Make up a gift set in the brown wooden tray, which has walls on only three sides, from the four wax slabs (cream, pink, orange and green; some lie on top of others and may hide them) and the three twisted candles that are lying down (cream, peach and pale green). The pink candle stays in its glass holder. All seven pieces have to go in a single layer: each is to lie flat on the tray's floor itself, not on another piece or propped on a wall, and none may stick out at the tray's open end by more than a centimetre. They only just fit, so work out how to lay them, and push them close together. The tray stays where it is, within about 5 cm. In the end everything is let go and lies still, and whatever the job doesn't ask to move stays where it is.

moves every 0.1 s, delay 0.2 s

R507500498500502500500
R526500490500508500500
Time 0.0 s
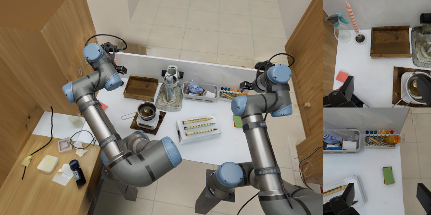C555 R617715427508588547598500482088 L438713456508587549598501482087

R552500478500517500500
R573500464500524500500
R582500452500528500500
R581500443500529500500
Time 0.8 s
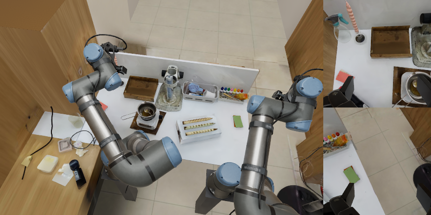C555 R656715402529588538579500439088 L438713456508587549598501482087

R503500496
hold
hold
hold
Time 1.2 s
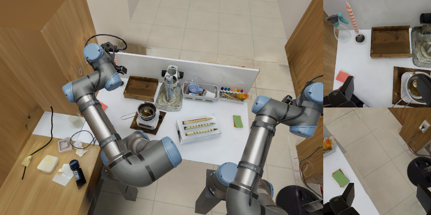C555 R662715395532588535573500432088 L438713456508587549598501482087

hold
L502501501
L508504504499503500500
L517508509497507500500
L527513513495511500500
L537516516494514500500
L548521517493516501500
L559525518492519502500
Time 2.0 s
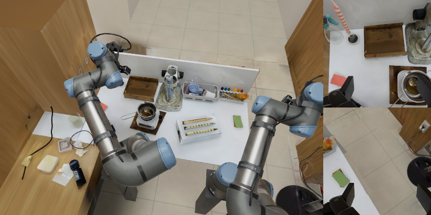C555 R662715395532588535573500432088 L445717459513589544596500473087

L570530515491521503500
L580535511490523504500
L590540504490524505500
L597544496491525506500
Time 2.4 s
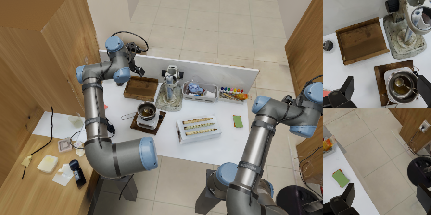C555 R662715395532588535573500432088 L467726465519593531587498451087

L602547485492526507500
L604550474493526508500
L603552463494526509500
L598552454495525509500
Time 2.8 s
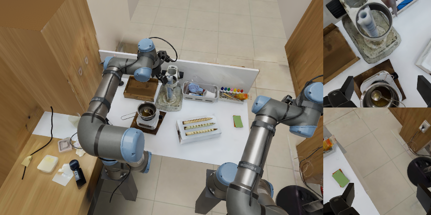C555 R662715395532588535573500432088 L502743462519597513568497426087

L591551446496524509500
L581548442497522509500
L570545440498519508500
L558539444499517507500
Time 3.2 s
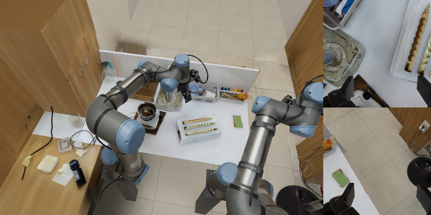C555 R662715395532588535573500432088 L536762445510599502542498409087

L545533450500514505500
L532525462500511504500
L519516476500506503500
L509507490500503502500
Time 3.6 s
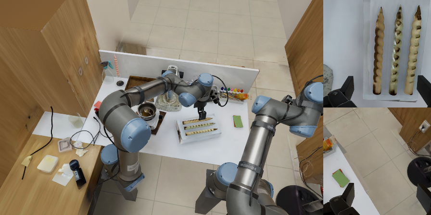C555 R662715395532588535573500432088 L556775426502600500523499403087

L503501498
hold
hold
hold
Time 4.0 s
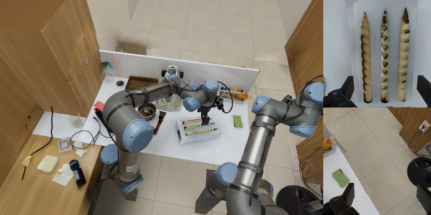C555 R662715395532588535573500432088 L559778421499600500519500402087

L503512499
L508534497
L509543496
L506529497
L502509499
hold
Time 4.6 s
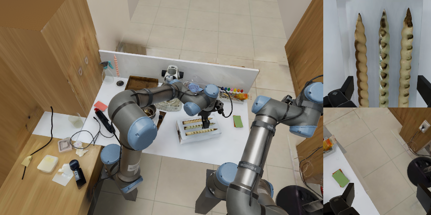C555 R662715395532588535573500432088 L562788421499600500519500402087

hold
hold
L500501500500500500484
L500502500500500500484
L500502500500500499468
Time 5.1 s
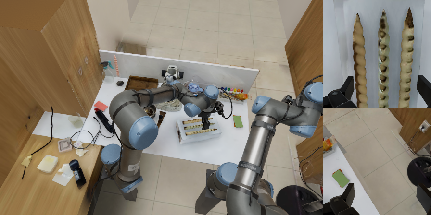C555 R662715395532588535573500432088 L562790420499600500519500402087

L500503500500500500483
L500503500500500500468
L500502501500500500482
L500502500500500500474
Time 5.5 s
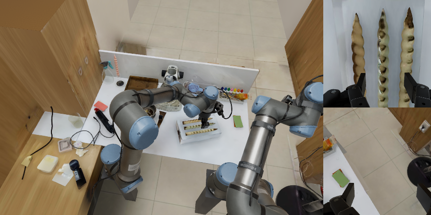C555 R662715395532588535573500432088 L562790420500600500518500402057

L500503500500500500489
L500506500500500500491
L500510500
L500512500
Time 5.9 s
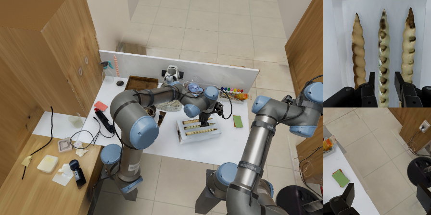C555 R662715395532588535573500432088 L562791421500600500519500402030

L500511500
L500508500
L499507500
L499506500
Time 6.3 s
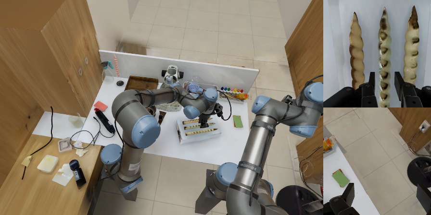C555 R662715395532588535573500432088 L562795421500600500519500402030

L499505500
L500503500
hold
hold
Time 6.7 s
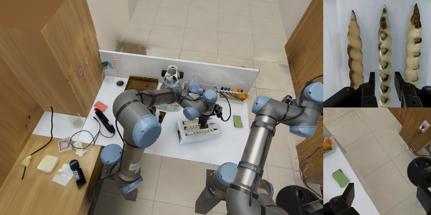C555 R662715395532588535573500432088 L562797420500600500518500402030

L500500500500500500470
L500500500500500500470
L500500500500500500470
L500500500500500500482
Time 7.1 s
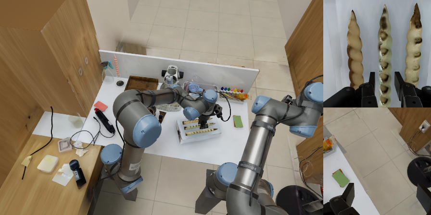C555 R662715395532588535573500432088 L562797420500600500518500402024

L500500500500500500482
L500500500500500500482
L500496500
L500491500
L500488500
L500486500
L500487500
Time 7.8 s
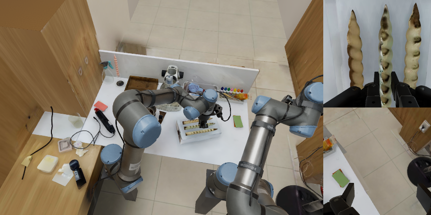C555 R662715395532588535573500432088 L562796420499600500518500402018

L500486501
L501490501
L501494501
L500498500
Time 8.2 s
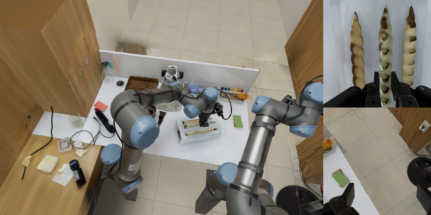C555 R662715395532588535573500432088 L562792420499600500518500402018

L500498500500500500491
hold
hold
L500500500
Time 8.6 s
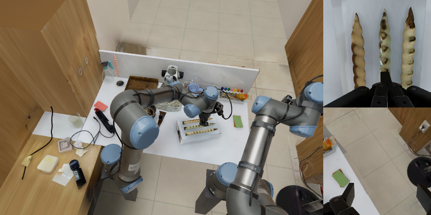C555 R662715395532588535573500432088 L562791420499600500518500402000

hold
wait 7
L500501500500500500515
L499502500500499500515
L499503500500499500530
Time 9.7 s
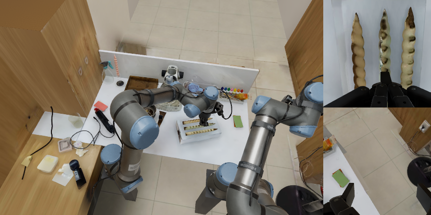C555 R662715395532588535573500432088 L562791420499600500518500402000

L499504500500499500517
L500506500500500500515
L500509500
L500512500
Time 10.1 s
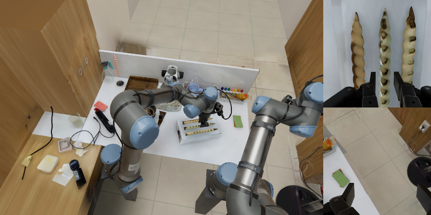C555 R662715395532588535573500432088 L562792420500600500519500402029

L500512500
L500509500
L500507500
L500506500
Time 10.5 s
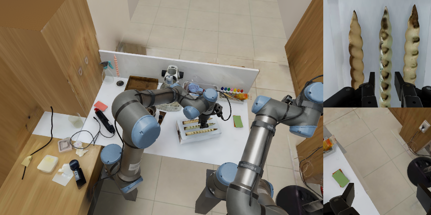C555 R662715395532588535573500432088 L562795420500600500519500402030

L500506500
L500504500
L499503500
hold
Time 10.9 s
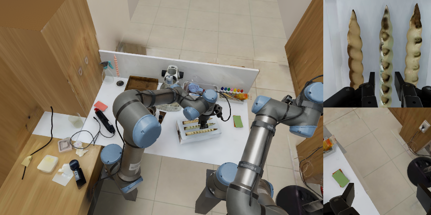C555 R662715395532588535573500432088 L562797420500600500519500402030

L499501500500500500470
L500500500500500500470
L500500500500500500470
L500500500500500500482
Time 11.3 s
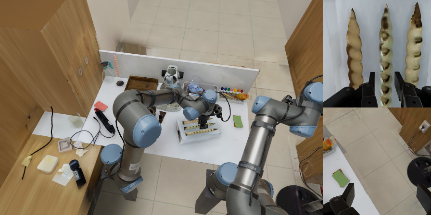C555 R662715395532588535573500432088 L562797420500600500519500402024

L500500500500500500482
L500500501500500500482
L500496501
L500492500
L500488500
L501487501
L501487501
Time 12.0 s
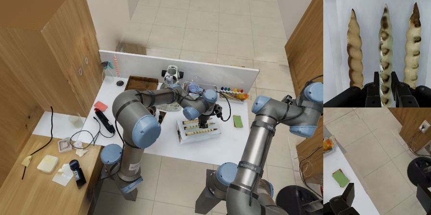C555 R662715395532588535573500432088 L562796420500600500519500402018

L500488501
L500492500
L500496500
hold
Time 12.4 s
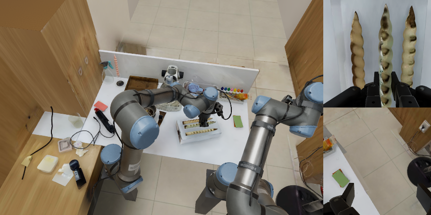C555 R662715395532588535573500432088 L562792420500600500519500402018

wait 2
L498497504
L492493513500501500490
L482485527500503499490
L471478540501504499490
L460471550501505498490
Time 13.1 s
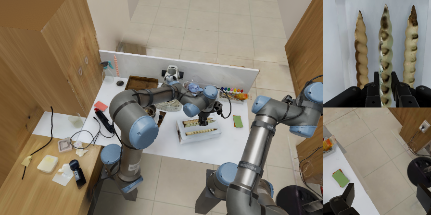C555 R662715395532588535573500432088 L560790423500600500518500402018

L449467556501506499490
L439463560502507498490
L430460559502507499490
L423458556503508498490
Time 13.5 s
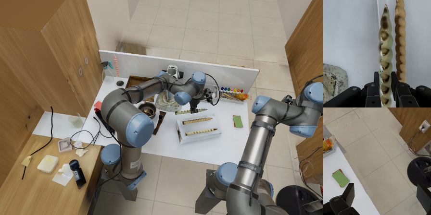C555 R662715395532588535573500432088 L545780440502600501512501401018

L417458550503508499490
L414458543503508499490
L413461535503508500490
L416463526503508500490
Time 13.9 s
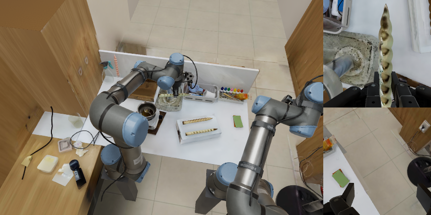C555 R662715395532588535573500432088 L517765460504600504502504400018

L421465519504507501490
L428470511503506501490
L438475506502506501490
L449479502502505501490
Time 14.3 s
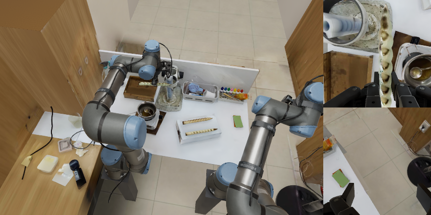C555 R662715395532588535573500432088 L491753469504600508493508401018

L463484500502504501490
L477490500
L490497499
L497500500
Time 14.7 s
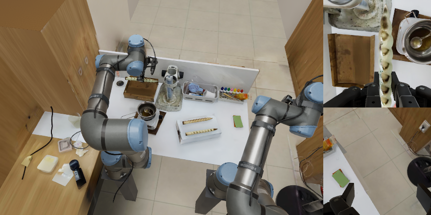C555 R662715395532588535573500432088 L470744470503599511486511402018

hold
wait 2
L499506508
L499522528
L499544554500501501490
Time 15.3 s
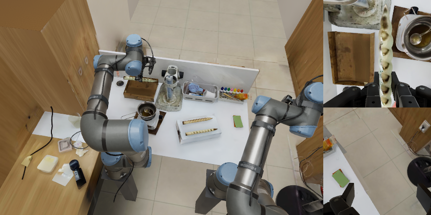C555 R662715395532588535573500432088 L469744470503599511486511402018

L498568574
L497585581501502501490
L497596577
L497596565501502500490
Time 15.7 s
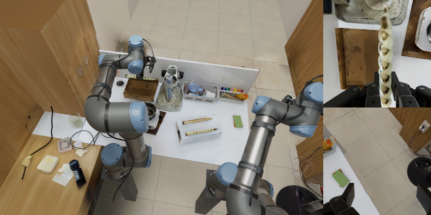C555 R662715395532588535573500432088 L468761489502599511485511402018

L498583548
L498556529500502500490
L499526513
L500507504
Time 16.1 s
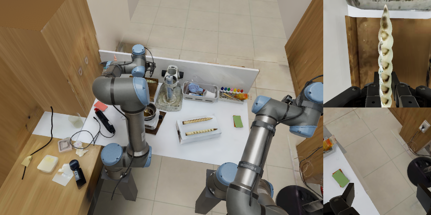C555 R662715395532588535573500432088 L467790510503599512483512402018

hold
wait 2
L500502504503500500490
L499505508505500500490
L499508509507500499490
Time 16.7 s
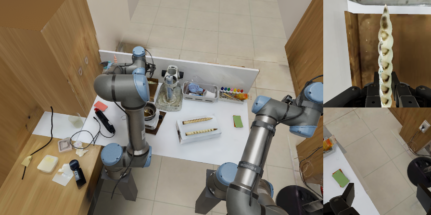C555 R662715395532588535573500432088 L467797513503599512482512402018

L499509509506500499490
L499509507506500498490
L499510507506500499490
L499511505505500499490
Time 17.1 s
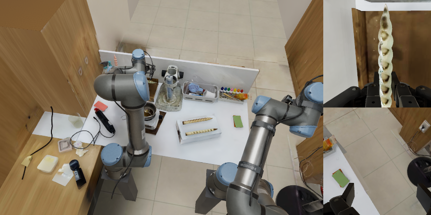C555 R662715395532588535573500432088 L467799516503598519482519403018

L499512505503500500490
L500512503
L500512502
L500510500
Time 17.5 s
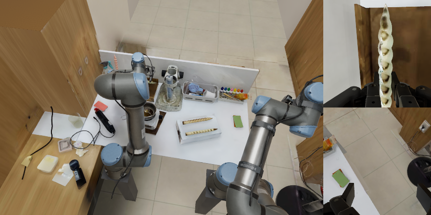C555 R662715395532588535573500432088 L467802519504597525482525405018

L500508499
L500505499
L500503499
L500501499500500500514
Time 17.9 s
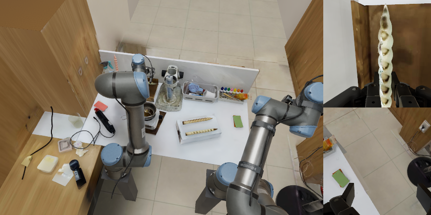C555 R662715395532588535573500432088 L467805519504597525482526405018

L500501499500500500508
L500501499500500500508
hold
L499496498
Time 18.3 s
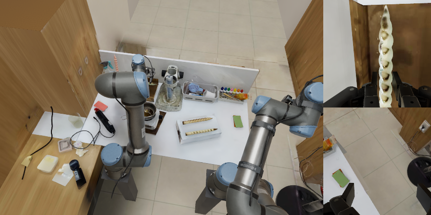C555 R662715395532588535573500432088 L467806519504597525482526405025

L499491497
L499488495
L499488495
L498490494
